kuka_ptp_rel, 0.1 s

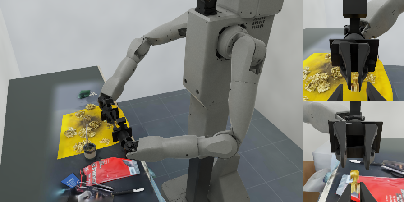R joints -43 -48 79 75 -64 31 59, 544 -103 170, 1 100 0, 100 -1 0, 10. L joints 23 25 -43 -77 34 -10 59, 544 -62 188, -1 -100 0, -100 1 0, 26. Torso joints -43. Base. Camera 862 1073 1138, -34 -75 -57, -91 42 0

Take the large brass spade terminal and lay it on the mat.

R: GRIP(0.0)
L: PTP_REL {A1 0.05, A2 -0.18, A3 -0.03, A4 0.00, A5 -0.14, A6 0.06, A7 -0.27}
L: GRIP(26.8)
